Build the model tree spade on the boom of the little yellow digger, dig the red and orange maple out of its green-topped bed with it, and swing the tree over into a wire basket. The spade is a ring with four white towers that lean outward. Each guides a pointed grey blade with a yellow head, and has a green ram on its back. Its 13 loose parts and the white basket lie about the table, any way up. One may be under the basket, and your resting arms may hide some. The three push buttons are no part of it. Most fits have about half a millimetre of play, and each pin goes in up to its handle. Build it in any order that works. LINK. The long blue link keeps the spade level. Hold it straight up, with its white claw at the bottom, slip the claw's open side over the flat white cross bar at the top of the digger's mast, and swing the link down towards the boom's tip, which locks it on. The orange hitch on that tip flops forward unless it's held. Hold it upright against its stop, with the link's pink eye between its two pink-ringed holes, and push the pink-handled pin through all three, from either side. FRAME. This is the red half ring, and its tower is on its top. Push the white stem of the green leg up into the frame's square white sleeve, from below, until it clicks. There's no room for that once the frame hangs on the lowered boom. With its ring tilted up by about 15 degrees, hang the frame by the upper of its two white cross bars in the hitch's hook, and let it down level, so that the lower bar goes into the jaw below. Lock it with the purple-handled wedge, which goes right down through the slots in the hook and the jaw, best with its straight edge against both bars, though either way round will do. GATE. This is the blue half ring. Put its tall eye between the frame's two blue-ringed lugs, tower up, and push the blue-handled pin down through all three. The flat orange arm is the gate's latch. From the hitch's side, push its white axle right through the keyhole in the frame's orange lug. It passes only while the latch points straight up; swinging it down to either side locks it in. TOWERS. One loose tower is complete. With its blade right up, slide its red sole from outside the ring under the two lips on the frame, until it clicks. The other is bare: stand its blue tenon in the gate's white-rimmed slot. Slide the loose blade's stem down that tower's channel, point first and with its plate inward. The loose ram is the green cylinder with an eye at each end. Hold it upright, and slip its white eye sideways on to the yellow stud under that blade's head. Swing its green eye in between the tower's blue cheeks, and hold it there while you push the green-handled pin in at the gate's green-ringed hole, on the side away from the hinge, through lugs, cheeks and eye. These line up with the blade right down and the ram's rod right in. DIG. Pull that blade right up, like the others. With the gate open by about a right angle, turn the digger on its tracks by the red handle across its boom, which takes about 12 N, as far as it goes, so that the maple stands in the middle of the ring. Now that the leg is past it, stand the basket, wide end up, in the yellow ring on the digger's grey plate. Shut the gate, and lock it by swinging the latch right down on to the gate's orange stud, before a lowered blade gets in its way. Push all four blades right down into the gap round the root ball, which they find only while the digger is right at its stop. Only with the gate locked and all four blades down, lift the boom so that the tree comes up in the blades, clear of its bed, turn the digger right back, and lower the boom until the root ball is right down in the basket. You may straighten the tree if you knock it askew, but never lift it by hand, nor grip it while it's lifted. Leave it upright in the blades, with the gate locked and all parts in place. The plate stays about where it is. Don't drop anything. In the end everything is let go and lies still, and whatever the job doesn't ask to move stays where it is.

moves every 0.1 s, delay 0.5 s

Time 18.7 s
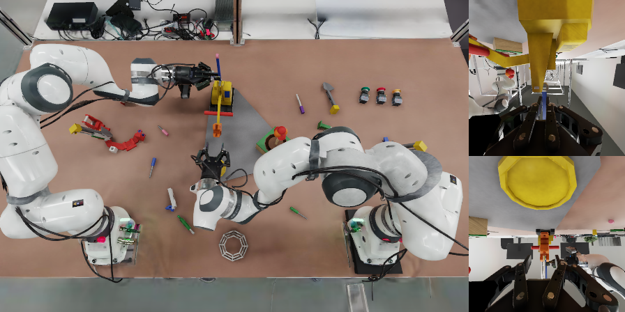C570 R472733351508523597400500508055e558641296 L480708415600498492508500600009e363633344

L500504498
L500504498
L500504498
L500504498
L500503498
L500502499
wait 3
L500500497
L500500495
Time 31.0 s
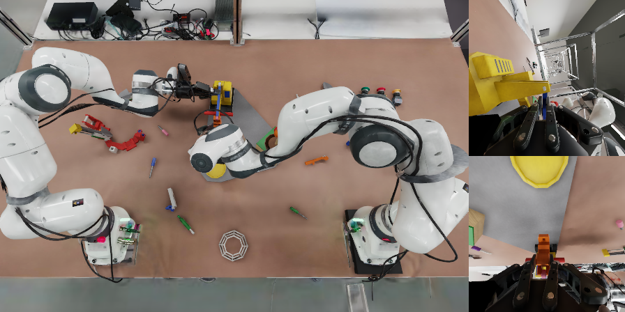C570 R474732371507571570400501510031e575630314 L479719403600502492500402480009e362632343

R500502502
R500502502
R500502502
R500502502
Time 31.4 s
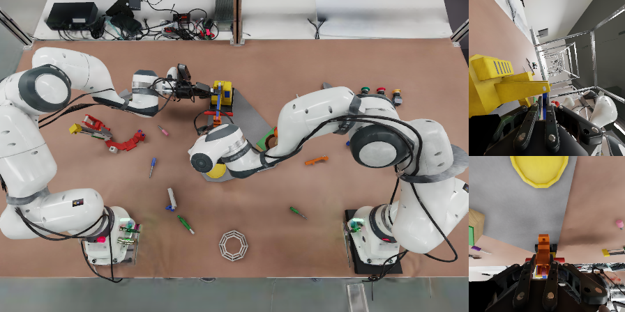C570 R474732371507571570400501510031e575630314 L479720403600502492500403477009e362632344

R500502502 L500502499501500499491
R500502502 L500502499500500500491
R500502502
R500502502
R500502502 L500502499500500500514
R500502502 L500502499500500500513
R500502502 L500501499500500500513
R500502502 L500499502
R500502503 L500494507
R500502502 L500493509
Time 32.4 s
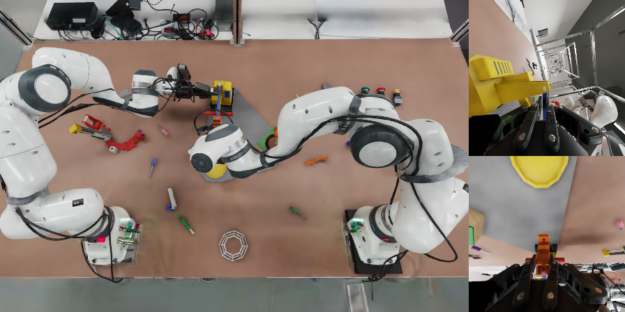C570 R474732371507571570400501510031e575630314 L479720403600502492500403477009e361632344

R500502502 L500494508
R500502502 L501496507
R500502502 L502498505
R500502502 L502499503
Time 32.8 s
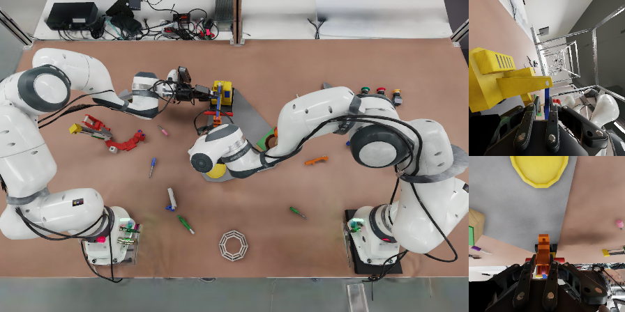C570 R474732371507571570400501510031e575630314 L478722400600502491500403478022e361633344

R500502502 L502500501
R500502502 L502501501
R500502503 L502501500
R500502502 L502501500
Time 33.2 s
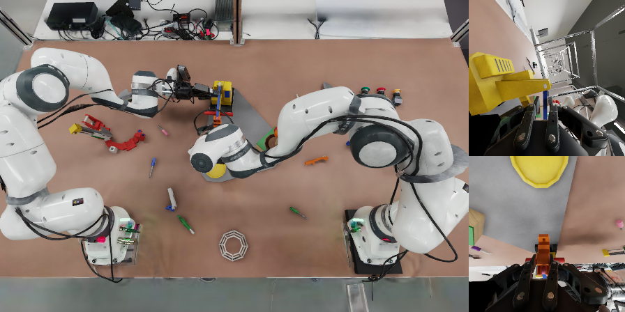C570 R474732371507571570400501510031e575630314 L478720402600502492500403477022e360633344

R500502502
R500502502
R500502502
R500502502 L500500502
R500502502 L499500502
R500502502 L499500502
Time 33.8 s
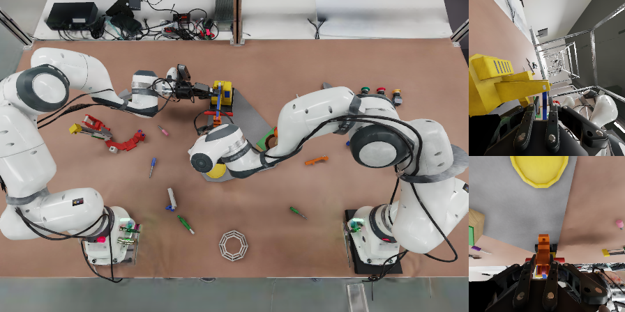C570 R474732371507571570400501510031e575630314 L478720402600502492500403477022e360633344

R500502502
R500502502
R500502503 L492500502
R500502502 L484500502
R500502503 L475499502
R500502503 L468496501
R500502502 L462495498498498503518
R500502502 L459495493497497507518
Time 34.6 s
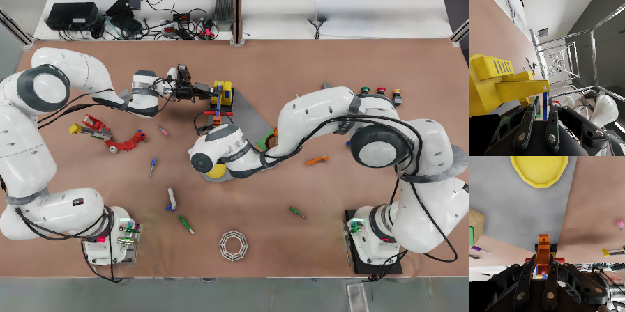C570 R474732371507571570400501510031e575630314 L478720402600502492500403477022e360633344

R500502502 L456497484494493515517
R500502503 L454498476491490522500
R500502502 L450500468487485530500
R500502502 L446502460485481536500
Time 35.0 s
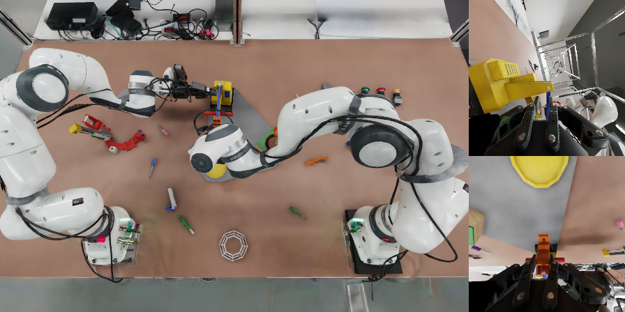C570 R474732371507571570400501510031e575630314 L472722406600502495501403477023e359632343

R500502503 L442504452484479539500
R500502502 L440506447484478541500
R500502503 L441509445484477541500
R500502502 L442511447484477541500
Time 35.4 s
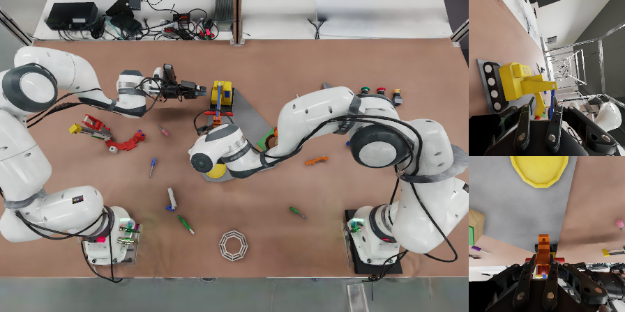C570 R474732371507571570400501510031e575630314 L461724407599516504517403485041e357623336

R500502502 L444513449485476539500
R500502502 L447514452486478537500
R500502502 L460510463490485528500
R500502502 L464510469491488524500
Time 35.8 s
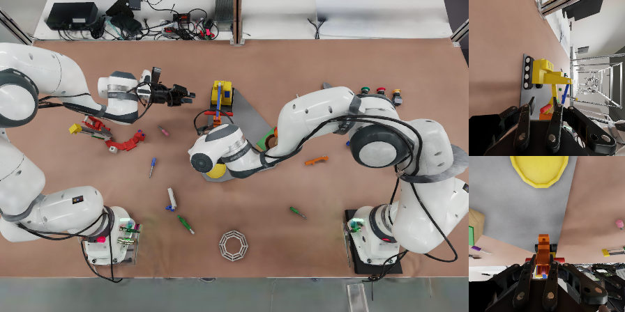C570 R474732371507571570400501510031e575630314 L445728398582554519553416508041e364605318

R500502502 L470509476493490519500
R500502502 L469511479493490519500
R500502502 L470511477493490519500
R500502502 L467515473492487524500
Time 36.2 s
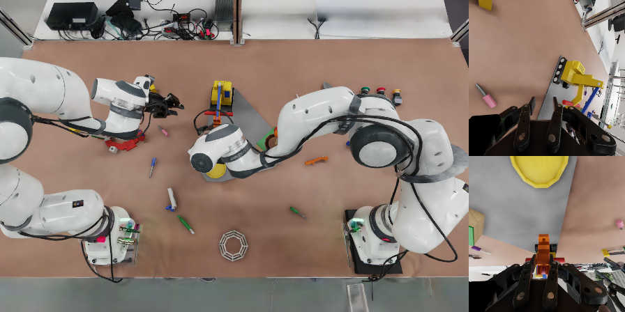C570 R474732371507571570400501510031e575630314 L432733387551583525575444535041e372596302

R500502502 L462518470490484528500
R500502502 L463521471490483529500
R500502502 L463524471489482531500
R500502502 L464524473490483530500e501502506
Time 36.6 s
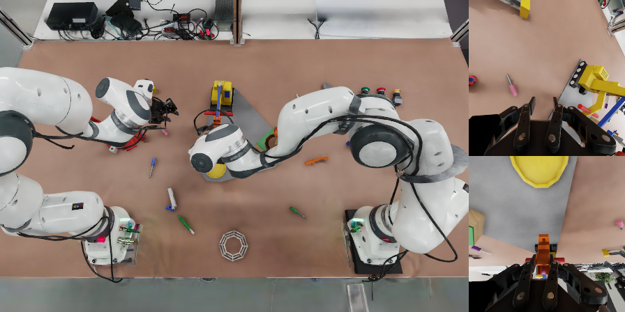C570 R474732371507571570400501510031e575630314 L426737382532592522579461547041e374595298

R500502502 L466523478492484528500e503504510
R500502502 L471517487495488522500e503504509
R500502502 L479512495498493515500
R500502502 L487508499499497508500
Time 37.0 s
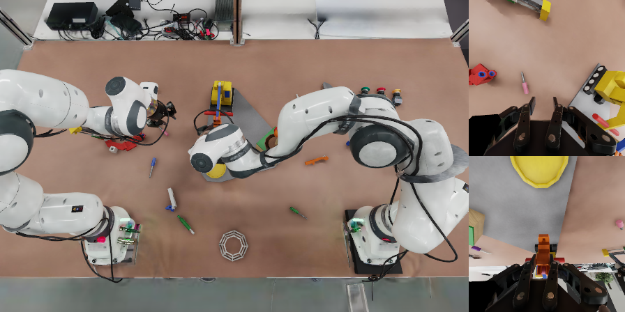C570 R474732371507571570400501510031e575630314 L422741379516597517579477557041e374595299

R500502502 L489505499499499505500
R500502502 L489503499499500504500
R500502502 L490502499499501504500
R500502502 L490502498500501504500
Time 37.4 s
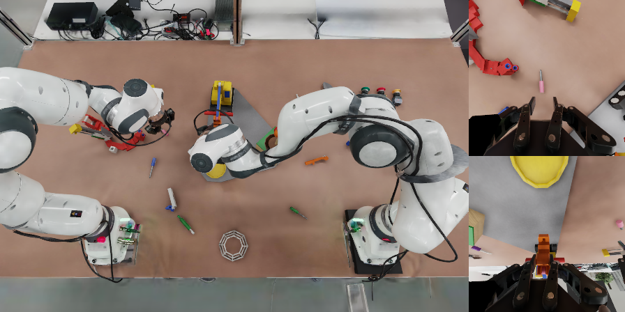C570 R474732371507571570400501510031e575630314 L416745373494599512574496567041e375595300

R500502503 L492501499500501503500
R500502502 L495501499
R500502502 L498500499
R500502503
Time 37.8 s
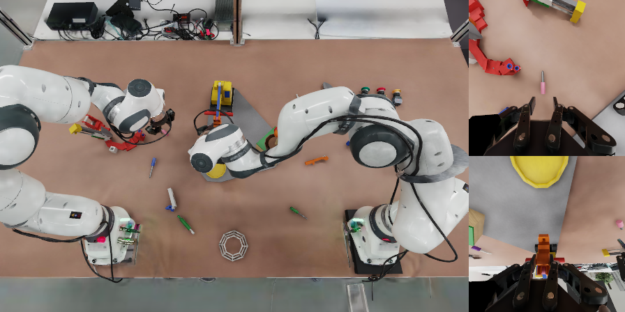C570 R474732371507571570400501510031e575630314 L415746374492599511573498568041e375596301

R500502502
R500502502
R500502502 L500507501500499500500
R500502503 L499514502
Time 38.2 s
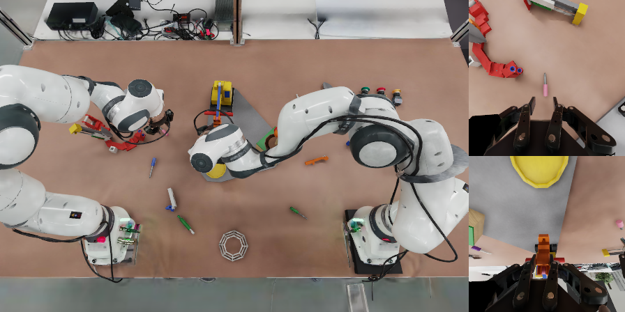C570 R474732371507571570400501510031e575630314 L413747373490599511574500568041e375596301

R500502502 L499523503500498500500
R500502502 L500528505
R500502502 L503525505
R500502502 L504524505
R500502502 L504520505
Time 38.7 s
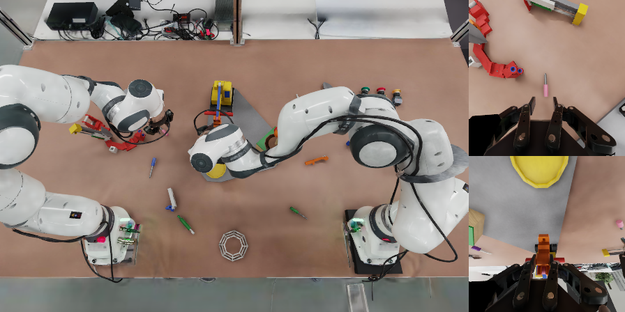C570 R474732371507571570400501510031e575630314 L412747373489599512573500568041e375596302

R500502503 L504517505
R500502502 L504514505
R500502502 L505510504
R500502502 L505509503
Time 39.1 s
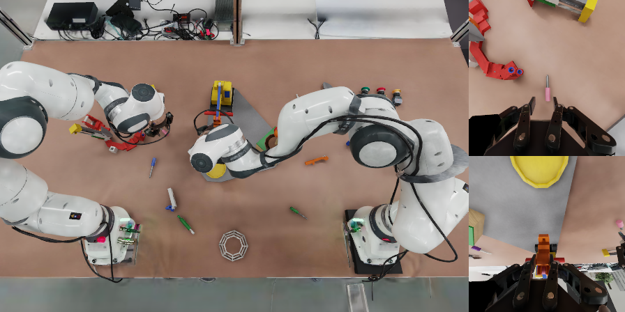C570 R474732371507571570400501510031e575630314 L411754374488599511572502569041e376599307

R500502502 L504509503
R500502502 L504510503
R500502502 L504510503
R500502502 L504508503
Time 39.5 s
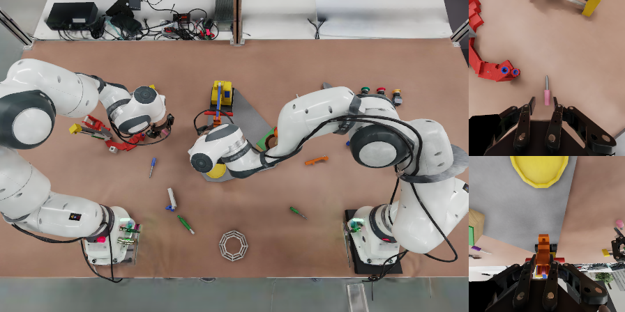C570 R474732371507571570400501510031e575630314 L410758374488599510572502569040e376601312

R500502502 L505506502
R500502502 L505503502
R500502502 L505502502
R500502502 L505501502
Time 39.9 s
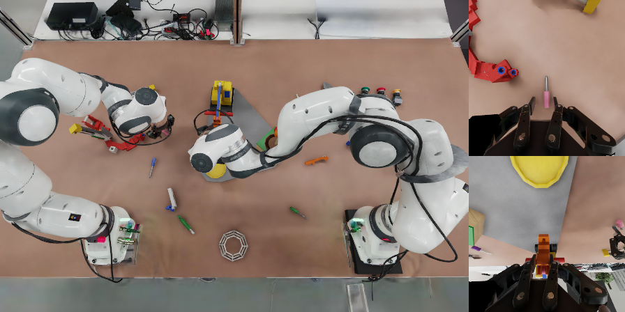C570 R474732371507571570400501510031e575630314 L410760375487599511572502569040e377602314

R500502503 L504501502
R500502502 L503501501
R500502502 L502502500
R500502502
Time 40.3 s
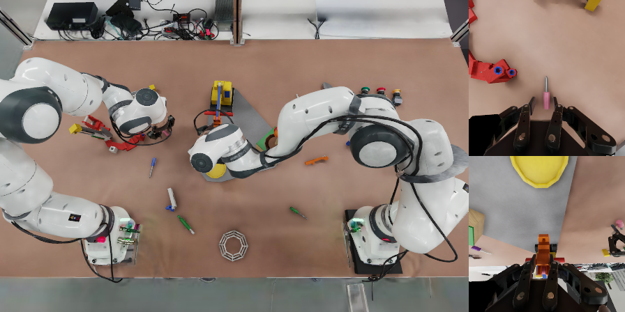C570 R474732371507571570400501510031e575630314 L410761375487599510572502569040e377603315

R500502503
R500502502
R500502502
R500502502
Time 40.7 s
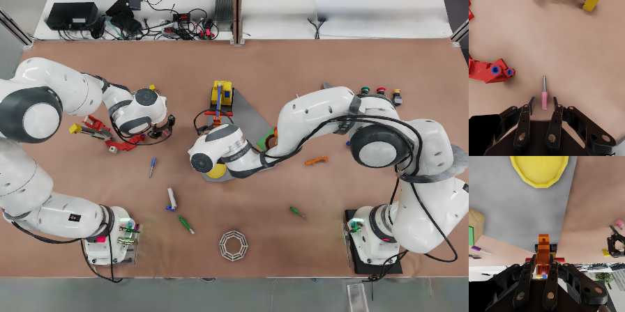C570 R474732371507571570400501510031e575630314 L411761375489599511572500569040e377603315

R500502503
R500502502 L500499500500500500460
R500502502 L500499500500500500460
R500502502 L500499500500500500462
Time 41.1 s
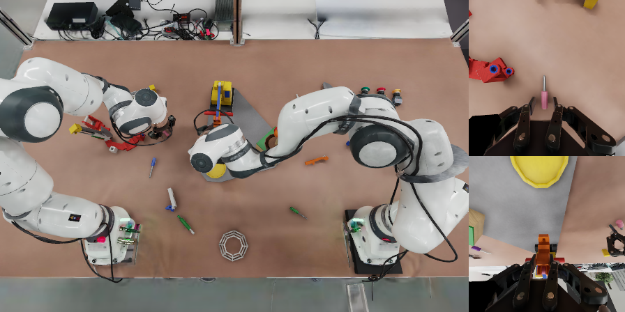C570 R474732371507571570400501510031e575630314 L411762375490599511572500569040e377604316

R500502502 L500499500500500500478
R500502502 L500499500500500500487
R500502502 L500499500500500500487
R500502502 L500499500500500500487
R500502502
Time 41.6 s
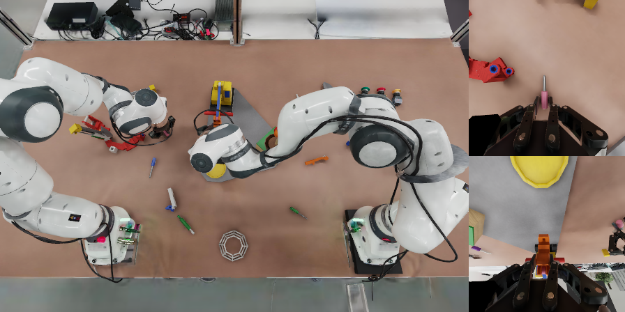C570 R474732371507571570400501510031e575630314 L411762375490599511572500569013e377604316

R500502502
R500502502
R500502502
R500502502 L500491500
R500502502 L500483500
R500502502 L500472500
R500502502 L499462498499502500490
R500502502 L498460496498510498490
R500502502 L496461494497516496490
R500502502 L497466491496525492490
R500502502 L498471490495530490490
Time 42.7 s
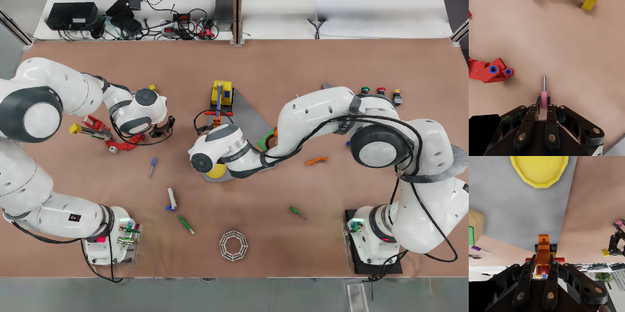C570 R474732371507571570400501510031e575630314 L413760376490599512572499569013e377602314

R500502502 L501477491495532489490
R500502502 L502482492497529491490
R500502502 L507482493497533489490
R500502502 L511482493496535488490
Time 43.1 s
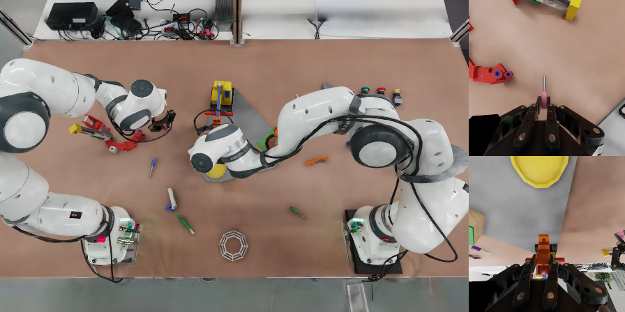C570 R474732371507571570400501510031e575630314 L415750378496599511580496560013e374599307

R500502502 L510484493496529490490
R500502502 L514481497496533488490
R500502502 L518480499496536486490
R500502502 L523479500495542483490
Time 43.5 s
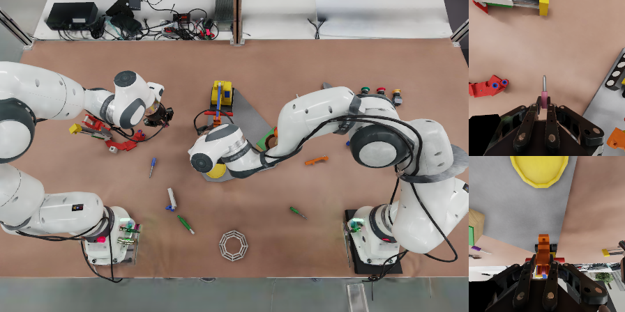C570 R474732371507571570400501510031e575630314 L416744378510599507593489534013e372596303

R500502502 L527480501494544481490
R500502502 L531482503494544480490
R500502502 L535485504493544478490
R500502502 L538488505492545477490
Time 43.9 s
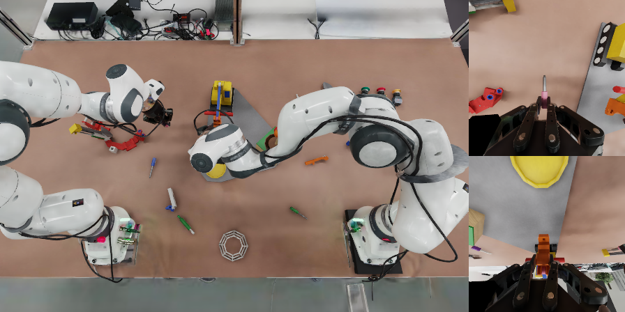C570 R474732371507571570400501510031e575630314 L419741377519598499598481507013e371596302

R500502502 L539490505492545477490
R500502502 L537491506492546478490
R500502503 L537491507492546478490
R500502502 L538491507492546477490e492545559
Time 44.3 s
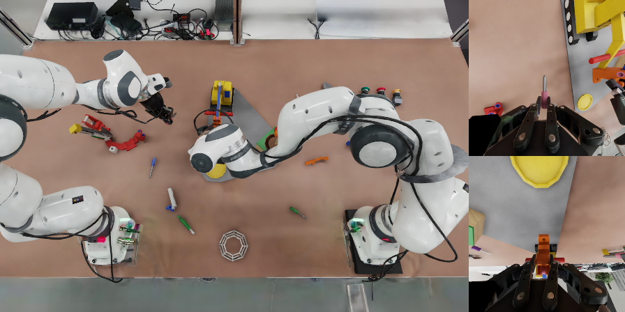C570 R474732371507571570400501510031e575630314 L424734376528594481586467462013e368597306

R500502502 L539492507493544478490e499547556
R500502503 L539494506494541480490
R500502502 L535497505494535483490
R500502502 L533498505495530485490
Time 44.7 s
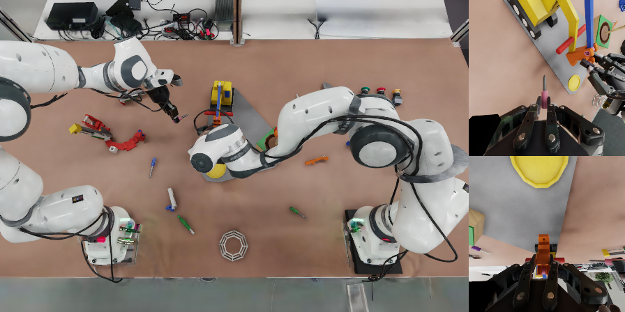C570 R474732371507571570400501510031e575630314 L433731375530587460555450433013e365604317

R500502502 L530498504496522488490
R500502502 L528498504497515490490
R500502502 L524497503497509492490
R500502502 L521496501498506494490
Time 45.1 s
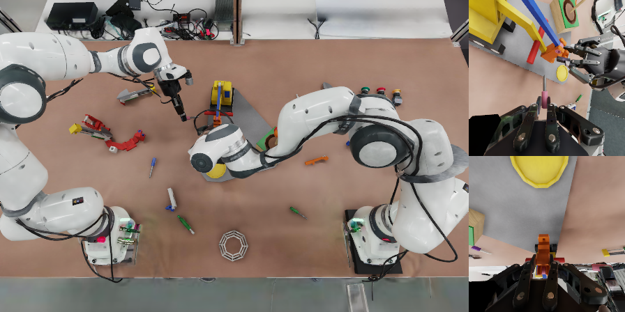C570 R474732371507571570400501510031e575630314 L443729375524579444516440422013e366614330

R500502502 L514496501498505495490
R500502502 L508496501499504495490
R500502502 L505496501499504496490
R500502502 L503496501498503496490
